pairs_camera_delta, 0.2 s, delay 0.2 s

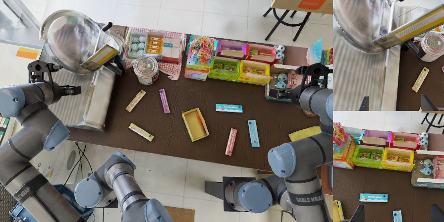R 425 -73 829, 2 -22 97, 100 3 -2, 88. L -366 -84 858, 6 -20 98, 100 0 -6, 73. Camera 1203, -1 -28 -96

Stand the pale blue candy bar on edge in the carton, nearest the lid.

L: grip=-40
